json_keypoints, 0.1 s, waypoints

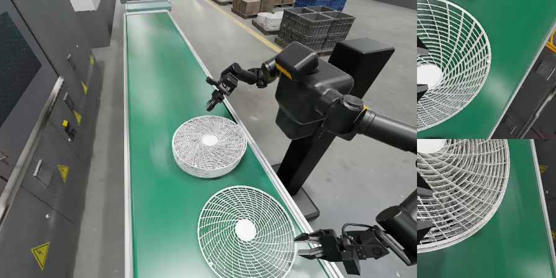R 360 -342 225, 66 3 -75, -11 -98 -14, 28. L 292 529 225, 73 -34 -59, 2 -85 52, 34. Camera 655 615 973, -20 -66 -72, -95 30 0
{"right": {"points": [281.1, -345.7, 315.5, 362.6, -318.3, 228.5, 357.2, -365.6, 221.8]}, "left": {"points": [204.5, 570.2, 296.0, 292.6, 506.1, 239.0, 291.5, 552.1, 211.0]}}

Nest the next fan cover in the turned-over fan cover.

{"right": {"points": [282.3, -346.7, 314.4, 363.4, -319.1, 227.0, 358.0, -366.1, 220.2]}, "left": {"points": [204.4, 570.4, 295.9, 292.7, 505.9, 239.5, 291.8, 552.3, 211.2]}}
